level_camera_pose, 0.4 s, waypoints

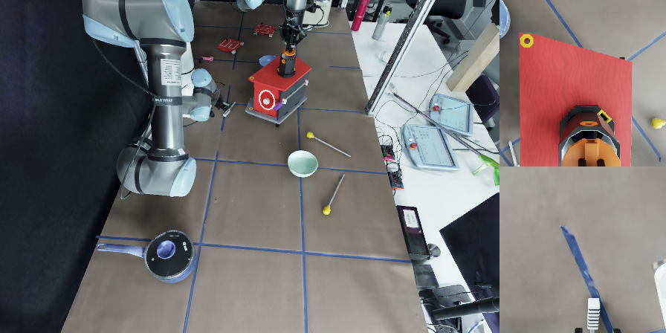R -131 942 1011, 18 89 41, -91 -1 42, 30. L 179 659 1080, -2 100 -2, 76 0 -65, 12. Camera 1024, 1 82 57, 100 -1 0
R467736503518589541409499542030 L545665520498600498576500435012

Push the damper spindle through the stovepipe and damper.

L545666520498600498576500435000
